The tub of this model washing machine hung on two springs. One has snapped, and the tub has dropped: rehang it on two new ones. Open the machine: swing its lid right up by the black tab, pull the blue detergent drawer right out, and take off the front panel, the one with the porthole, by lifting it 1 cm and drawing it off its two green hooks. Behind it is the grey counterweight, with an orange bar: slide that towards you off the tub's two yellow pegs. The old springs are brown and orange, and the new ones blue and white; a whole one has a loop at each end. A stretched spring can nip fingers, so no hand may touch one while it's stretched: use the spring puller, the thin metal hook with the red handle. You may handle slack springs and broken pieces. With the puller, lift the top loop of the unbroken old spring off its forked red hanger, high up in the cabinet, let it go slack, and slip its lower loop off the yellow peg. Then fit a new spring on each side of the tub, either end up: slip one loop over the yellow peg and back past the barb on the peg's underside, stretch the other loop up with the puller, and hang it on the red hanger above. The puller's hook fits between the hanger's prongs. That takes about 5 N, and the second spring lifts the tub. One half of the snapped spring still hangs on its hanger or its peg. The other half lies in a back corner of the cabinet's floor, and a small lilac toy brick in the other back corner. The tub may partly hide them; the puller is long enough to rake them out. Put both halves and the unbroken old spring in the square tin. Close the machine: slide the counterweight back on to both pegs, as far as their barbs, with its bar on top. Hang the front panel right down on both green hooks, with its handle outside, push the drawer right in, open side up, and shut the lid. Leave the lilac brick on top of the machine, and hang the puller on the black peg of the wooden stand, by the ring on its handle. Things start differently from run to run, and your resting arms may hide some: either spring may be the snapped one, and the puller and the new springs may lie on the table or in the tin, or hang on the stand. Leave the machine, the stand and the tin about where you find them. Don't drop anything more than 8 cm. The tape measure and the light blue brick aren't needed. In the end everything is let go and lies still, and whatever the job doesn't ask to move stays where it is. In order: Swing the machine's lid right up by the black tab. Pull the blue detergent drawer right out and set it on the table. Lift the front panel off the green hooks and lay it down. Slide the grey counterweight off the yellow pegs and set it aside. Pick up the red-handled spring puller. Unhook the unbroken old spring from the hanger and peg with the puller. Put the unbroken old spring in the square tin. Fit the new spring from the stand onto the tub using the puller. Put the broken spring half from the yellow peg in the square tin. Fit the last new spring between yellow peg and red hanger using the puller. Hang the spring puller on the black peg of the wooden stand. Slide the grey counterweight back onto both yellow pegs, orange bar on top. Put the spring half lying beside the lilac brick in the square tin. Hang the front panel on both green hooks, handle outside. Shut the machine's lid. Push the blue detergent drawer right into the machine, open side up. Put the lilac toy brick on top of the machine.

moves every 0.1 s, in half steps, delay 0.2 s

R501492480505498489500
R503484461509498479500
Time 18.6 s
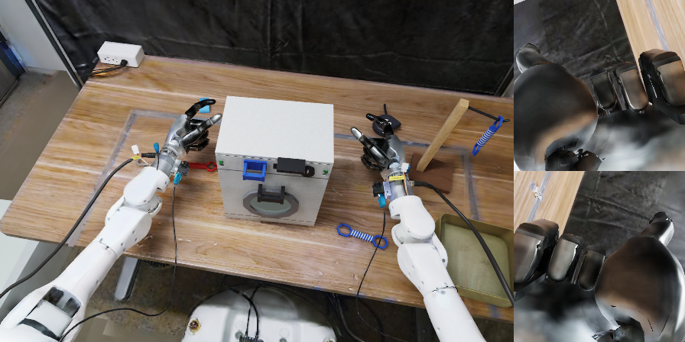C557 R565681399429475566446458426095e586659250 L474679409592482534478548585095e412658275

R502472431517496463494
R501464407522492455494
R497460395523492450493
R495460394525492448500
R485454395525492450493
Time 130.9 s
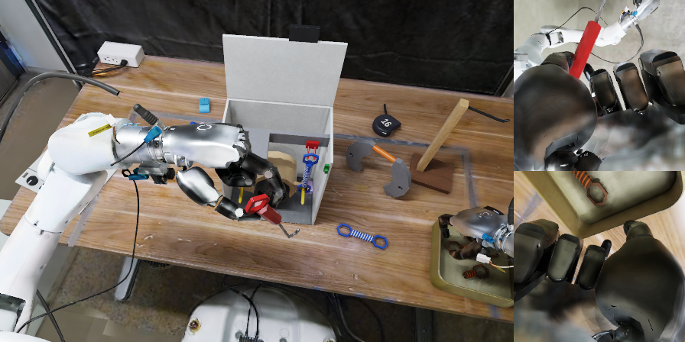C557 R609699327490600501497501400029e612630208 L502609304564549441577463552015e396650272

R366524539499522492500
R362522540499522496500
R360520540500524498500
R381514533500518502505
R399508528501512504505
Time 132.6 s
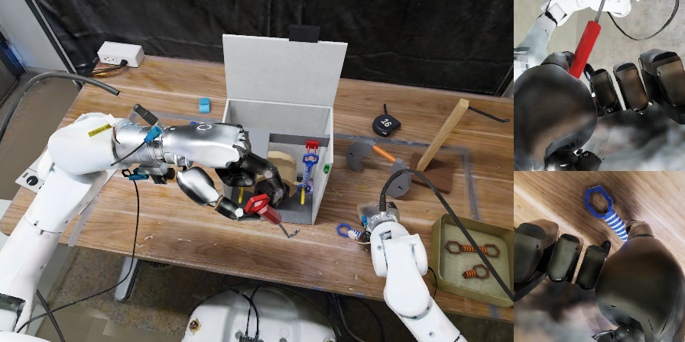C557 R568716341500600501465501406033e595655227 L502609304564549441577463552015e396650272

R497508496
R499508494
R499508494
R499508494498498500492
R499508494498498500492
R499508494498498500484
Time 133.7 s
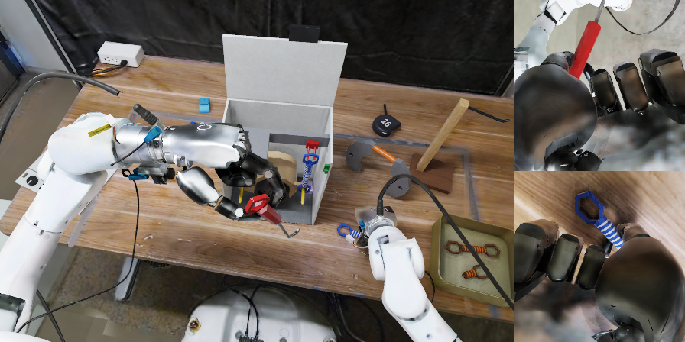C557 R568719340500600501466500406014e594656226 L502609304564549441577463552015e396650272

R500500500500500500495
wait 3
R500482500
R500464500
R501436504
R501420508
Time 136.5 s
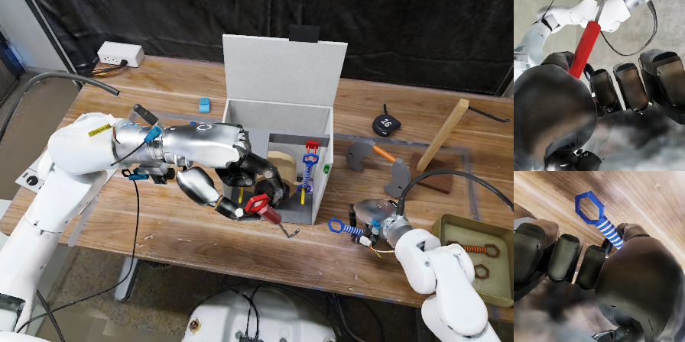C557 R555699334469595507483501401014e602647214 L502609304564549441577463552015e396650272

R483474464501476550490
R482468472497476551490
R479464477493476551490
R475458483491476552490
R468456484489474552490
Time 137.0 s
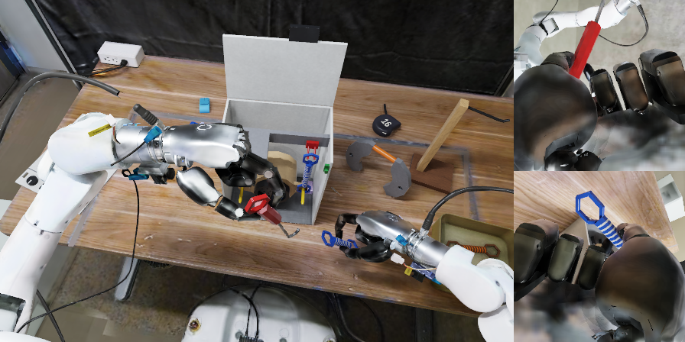C557 R545689324428570495507501400014e604642208 L502609304564549441577463552015e396650272

R462448487485474551490
R456444490483474551490
R446436491483474551490
R438432492481476551490
R445442494485480540490
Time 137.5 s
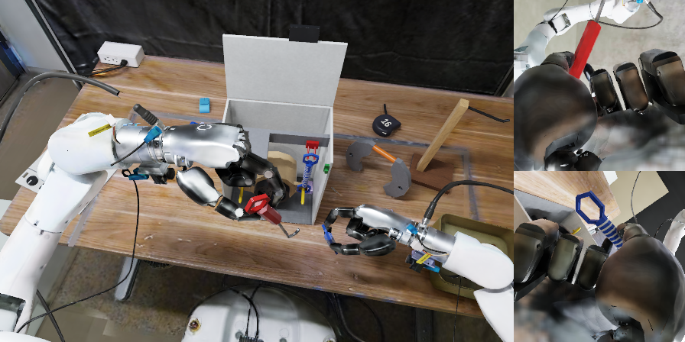C557 R536674319408527471530498405014e604646222 L502609304564549441577463552015e396650272

R455456494488486530490
R475478497494492517490e494506515
R490496497499496504490
R498504498
hold
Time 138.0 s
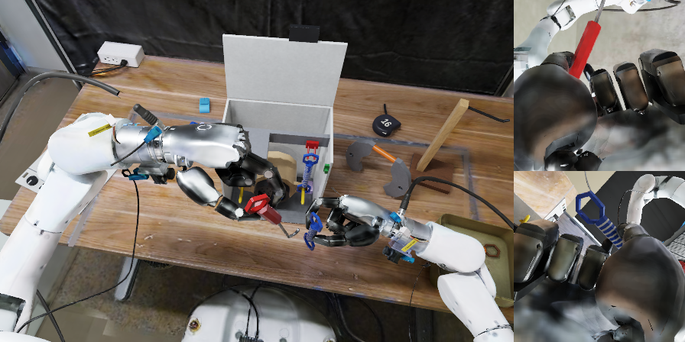C557 R526662318409499458542499409014e600652231 L502609304564549441577463552015e396650272

hold
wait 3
R485502494500498500490
R472500490502494500490
R465498483
R463496483
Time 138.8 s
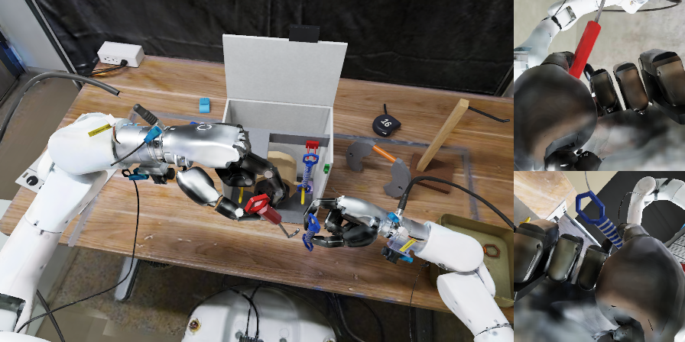C557 R525662318410499457543499410014e600651231 L502609304564549441577463552015e396650272

R465498481
R467500478
R480500487
R491500493
R498508498
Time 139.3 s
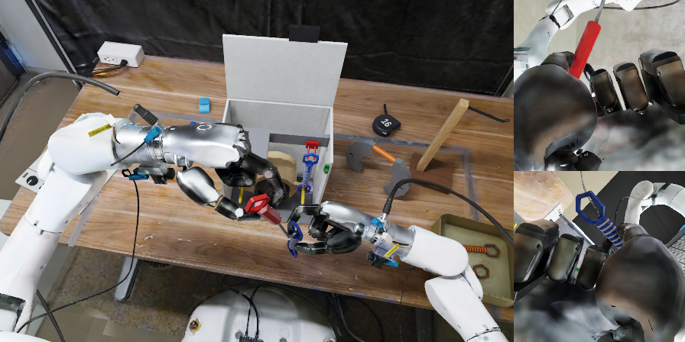C557 R517662314410500455545500410014e599652229 L502609304564549441577463552015e396650272

R498516498
R500522500
R500522500
R500512500
R498504500
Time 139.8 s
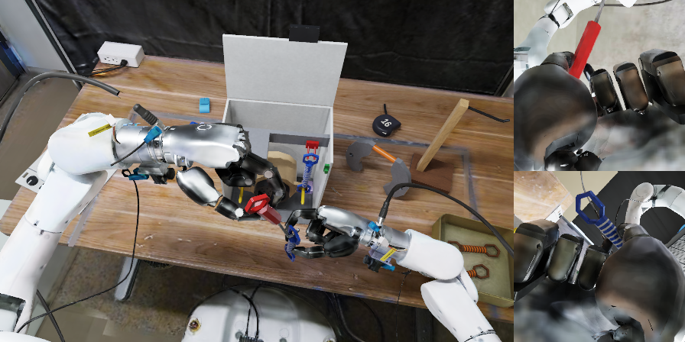C557 R516665313410500455545500410014e598653229 L502609304564549441577463552015e396650272

hold
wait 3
R500500500500500500527
R500500500500500500527
R500500500500500500520
hold
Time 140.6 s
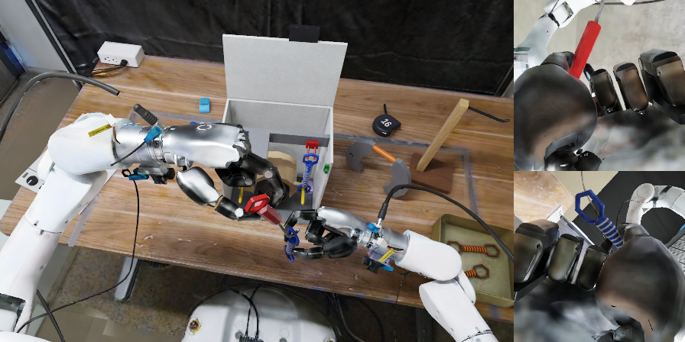C557 R516666313410499455545500410024e597654229 L502609304564549441577463552015e396650272

hold
hold
hold
R524500511
R545502522
R565496533509502491500
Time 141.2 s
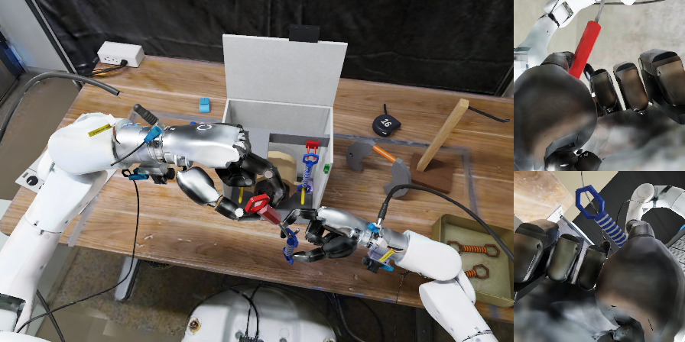C557 R517666313411499455545499411035e598653230 L502609304564549441577463552015e396650272

R576490538518500481500
R561466532532498469500
R540448525543498460500
R510426515548496457500 L491508511494490503490
R490416512548494457500 L483518525491480505490
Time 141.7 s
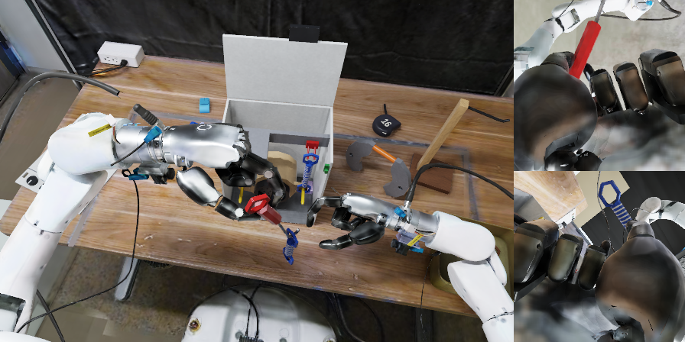C557 R531662320414525456547507412035e604647236 L502609304564549441577463552015e395649270

R469406508548492457500 L473530536485470508490
R457402508548490457500 L468534543483464508490
R447398509549488459500 L464540547483460510490
R441396512551488459500 L464540547483460510490
R436394519551488459500 L467538549485460510490
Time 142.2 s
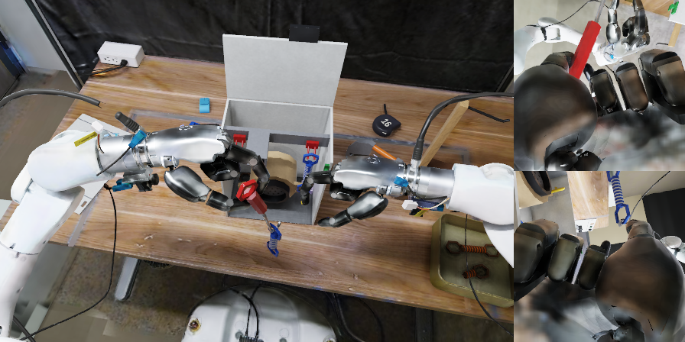C557 R525645323432566468556520420035e612636240 L497615312573547451565473571015e390649260

R434396519551486459500 L469536551485460510490
R435398527551484461500 L471534555485460510490
R434400533551482461500 L474534558485460510490
R439404543551482461500 L480528561485460510490
R442408549551480463500 L487524564485460510490
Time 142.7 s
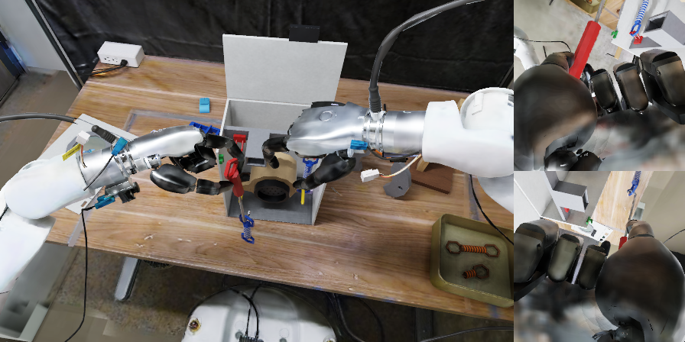C557 R511622329463593497572527436035e614623263 L490624327582550473537489592015e387647245

R457428542540484470500e467412594 L496514561489472508490
R470448534529488478500e480420559 L506508556493482505490
R487476520514494488500 L509502553498492502490
R493492507503498495500 L509498547
L504498530
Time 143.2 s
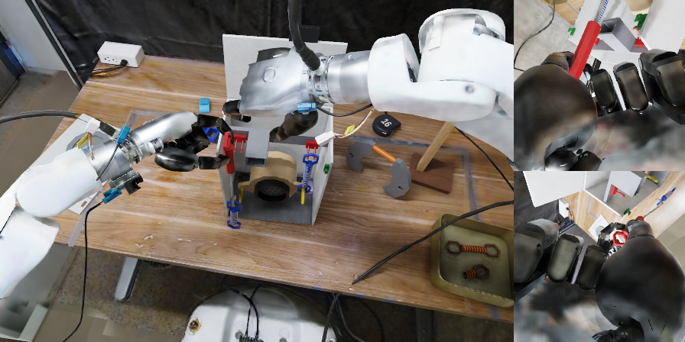C557 R501606340486595526585525454036e606607287 L487629343584553490512500599015e386646246

Re506490497 L502498512
Re507490495
hold
hold
hold
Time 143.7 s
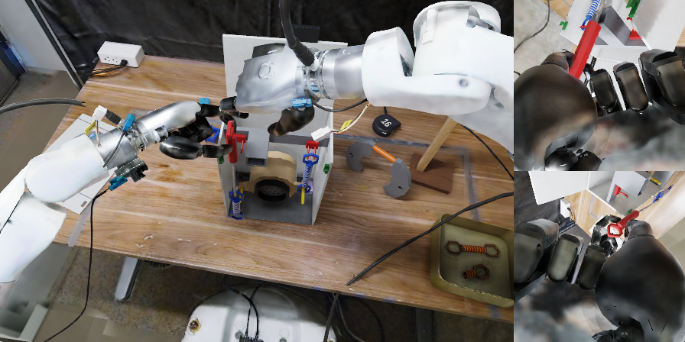C557 R501605340488595527586524455036e606604288 L488629348584553490512500599015e386646252

hold
hold
hold
hold
hold
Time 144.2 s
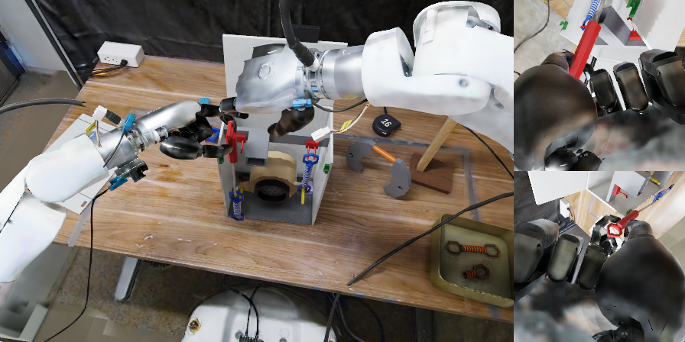C557 R501605340487595527586524455036e606604288 L488629348584553490512500599015e386646252

hold
hold
hold
hold
hold
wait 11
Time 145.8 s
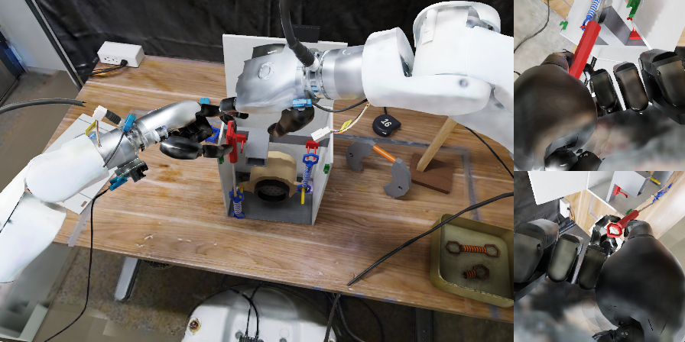C557 R501605340487595527586524455036e606604288 L488629348584553490512500599015e386646252

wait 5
L502500512
L503500524500498500490
L505500534
L505500536
L503500538
L504500540
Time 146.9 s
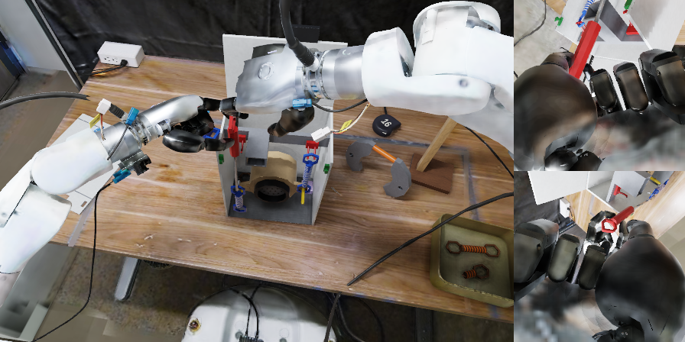C557 R501605340487595527586524455036e606604288 L489629352584553491511500599015e386646256

L505500538
L505498536
L504498530
L504500526
L503500522
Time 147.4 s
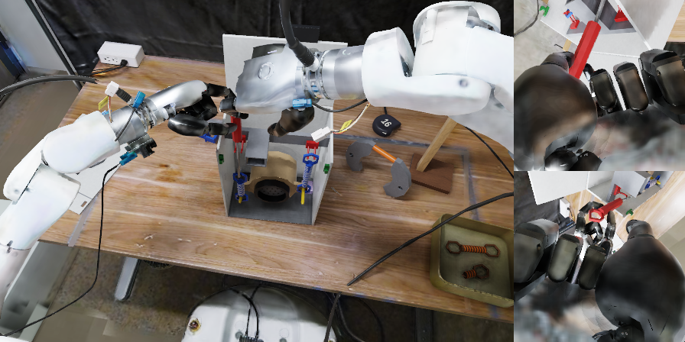C557 R501605340487595527586524455036e606604288 L490629361584553491511500599015e388645264

L503500522
L500500514
L501500504
hold
hold
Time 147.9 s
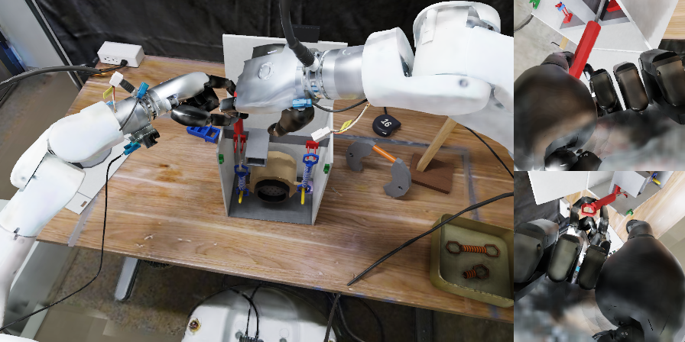C557 R501605340487595527586524455036e606604288 L490629365584553491511500599015e389645268

L500492500
L500482498
L499474496
L500470498
L500472498
L500472498
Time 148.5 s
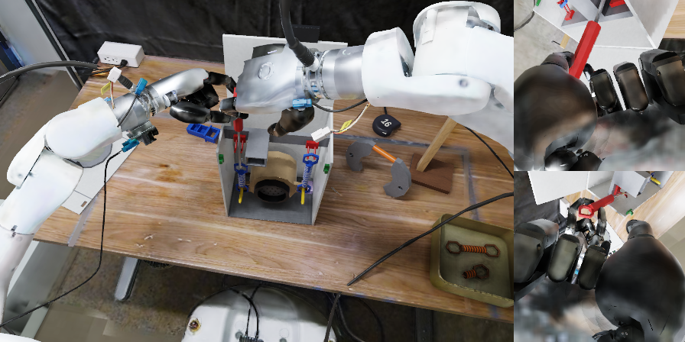C557 R501605340487595527586524455036e606604288 L490626365584553491511501599015e388644269

L498468486
L497466478
L496466470
L494466469
L494464473
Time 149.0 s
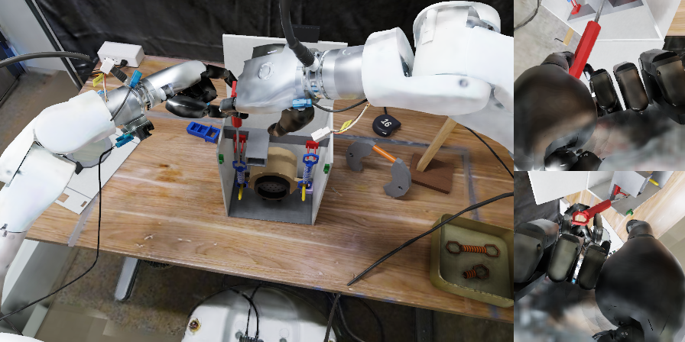C557 R501605340487595527586524455036e606604288 L490620362584553490511501599015e387642270

L497462478
L498460488e504500512
L499456494e505498520
L500456498
L500456498
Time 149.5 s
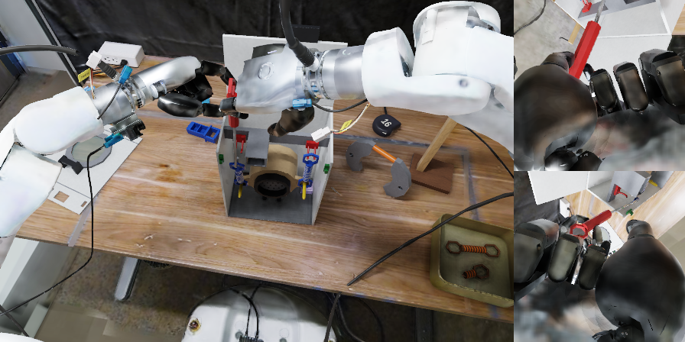C557 R501605340487595527586524455036e606604288 L489614358584554490511502599015e387642270

L500470498
L500482498
L502492498
L502494498
L500496498
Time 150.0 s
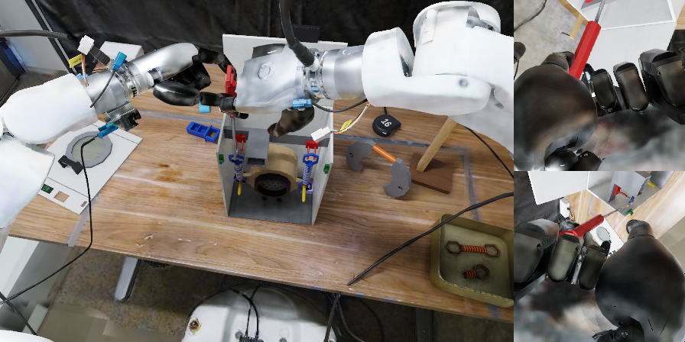C557 R501605340487595527586524455036e606604288 L489608358584553491511501599015e387640274

hold
hold
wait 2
L501502506
L502504514500498500490
L503504522
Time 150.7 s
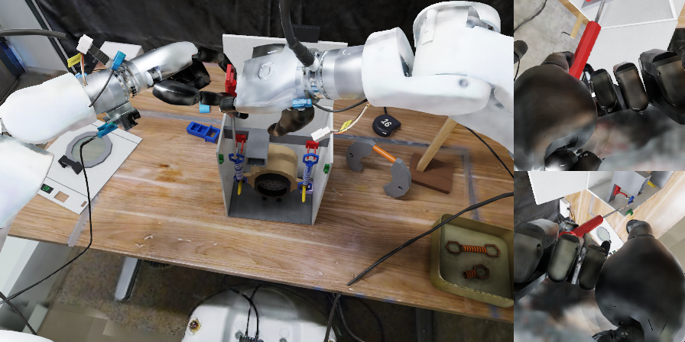C557 R501605340487595527586524455036e606604288 L489607358584553491511500599015e387640274

L502502526
L502502526
L502500526
L500500516
L499498510
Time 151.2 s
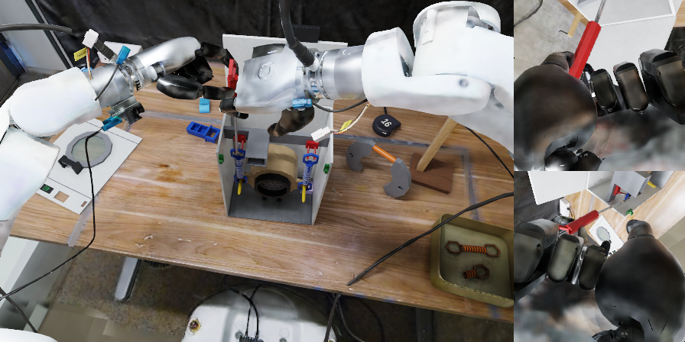C557 R501605340487595527586524455036e606604288 L490608362584553491510500599015e388639276

L499508506
L499518506
L499526506
L499528504
L499528504
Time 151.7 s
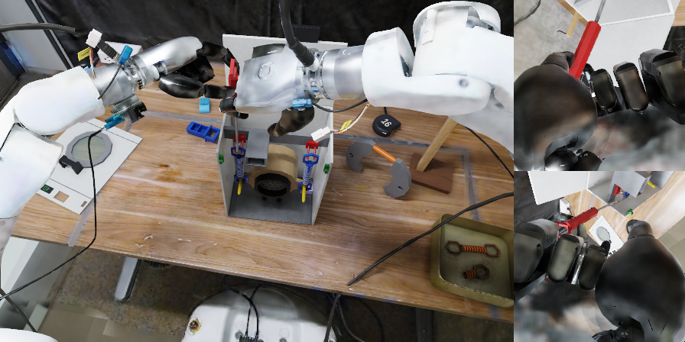C557 R501605340487595527586524455036e606604288 L490610363584554491510500599015e388640276

L499532504
L497524506
L499516504
L497510490
L494508475
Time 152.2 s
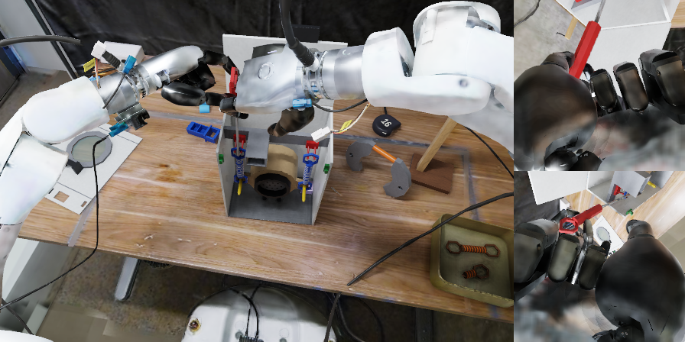C557 R501605340487595527586524455036e606604288 L490614363584553492510499599015e388642273

L495506462
L494506460
L494508460
L493508463
L495508478
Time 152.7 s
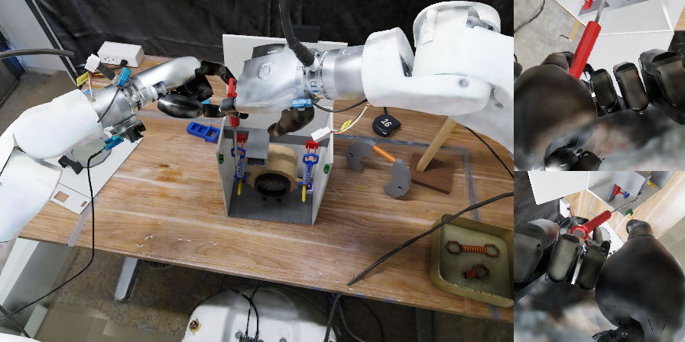C557 R501605340487595527586524455036e606604288 L489614356584553492510499599015e387643268

L497508494
L498508502
L498506502
L498506502
L498506502
L498504502
L498504500
